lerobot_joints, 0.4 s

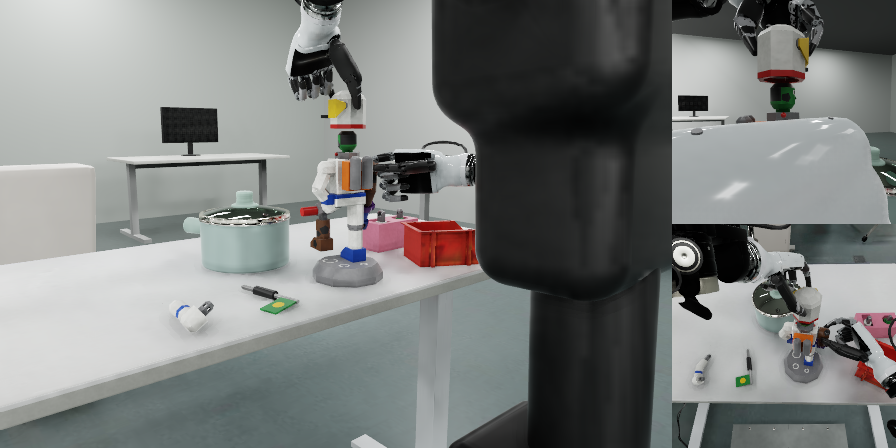R joints 23 -34 23 104 -56 -39 11, 377 -67 189, 22 92 34, 97 -23 0, 25, tips -67 133 179, -67 174 195, -65 125 142, -84 131 131, -103 137 119. L joints -120 29 14 -105 23 9 41, 385 -23 292, -13 -64 -76, 98 -20 0, 56, tips 37 101 195, 40 188 209, 45 124 155, 66 127 146, 87 134 139. Camera -271 556 254, 75 -64 -18, -65 -76 0
{"right_j1.pos": 23.4, "right_j2.pos": -34.2, "right_j3.pos": 23.2, "right_j4.pos": 104.1, "right_j5.pos": -56.1, "right_j6.pos": -39.4, "right_j7.pos": 11.1, "right_grip.pos": 28, "right_thumb_x.pos": -67.0, "right_thumb_y.pos": 133.2, "right_thumb_z.pos": 179.3, "right_index_x.pos": -67.3, "right_index_y.pos": 173.6, "right_index_z.pos": 195.1, "right_middle_x.pos": -65.3, "right_middle_y.pos": 125.0, "right_middle_z.pos": 142.5, "right_ring_x.pos": -83.8, "right_ring_y.pos": 131.0, "right_ring_z.pos": 130.5, "right_little_x.pos": -102.5, "right_little_y.pos": 137.3, "right_little_z.pos": 119.5, "left_j1.pos": -120.3, "left_j2.pos": 29.0, "left_j3.pos": 14.0, "left_j4.pos": -104.8, "left_j5.pos": 22.6, "left_j6.pos": 8.9, "left_j7.pos": 41.0, "left_grip.pos": 60, "left_thumb_x.pos": 37.2, "left_thumb_y.pos": 101.4, "left_thumb_z.pos": 195.1, "left_index_x.pos": 39.6, "left_index_y.pos": 188.2, "left_index_z.pos": 208.8, "left_middle_x.pos": 45.5, "left_middle_y.pos": 124.3, "left_middle_z.pos": 154.6, "left_ring_x.pos": 66.3, "left_ring_y.pos": 127.3, "left_ring_z.pos": 145.7, "left_little_x.pos": 86.9, "left_little_y.pos": 134.1, "left_little_z.pos": 139.3}

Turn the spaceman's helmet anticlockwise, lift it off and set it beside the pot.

{"right_j1.pos": 23.4, "right_j2.pos": -34.2, "right_j3.pos": 23.2, "right_j4.pos": 104.1, "right_j5.pos": -56.1, "right_j6.pos": -39.5, "right_j7.pos": 11.1, "right_grip.pos": 0, "right_thumb_x.pos": -67.1, "right_thumb_y.pos": 132.3, "right_thumb_z.pos": 179.7, "right_index_x.pos": -67.3, "right_index_y.pos": 173.5, "right_index_z.pos": 195.1, "right_middle_x.pos": -65.3, "right_middle_y.pos": 125.0, "right_middle_z.pos": 142.5, "right_ring_x.pos": -83.8, "right_ring_y.pos": 131.0, "right_ring_z.pos": 130.5, "right_little_x.pos": -102.5, "right_little_y.pos": 137.3, "right_little_z.pos": 119.5, "left_j1.pos": -120.7, "left_j2.pos": 30.4, "left_j3.pos": 14.0, "left_j4.pos": -105.8, "left_j5.pos": 22.2, "left_j6.pos": 9.4, "left_j7.pos": 41.4, "left_grip.pos": 13, "left_thumb_x.pos": 37.1, "left_thumb_y.pos": 100.6, "left_thumb_z.pos": 195.0, "left_index_x.pos": 39.6, "left_index_y.pos": 188.2, "left_index_z.pos": 208.8, "left_middle_x.pos": 45.5, "left_middle_y.pos": 124.3, "left_middle_z.pos": 154.6, "left_ring_x.pos": 66.3, "left_ring_y.pos": 127.3, "left_ring_z.pos": 145.7, "left_little_x.pos": 86.9, "left_little_y.pos": 134.1, "left_little_z.pos": 139.3}
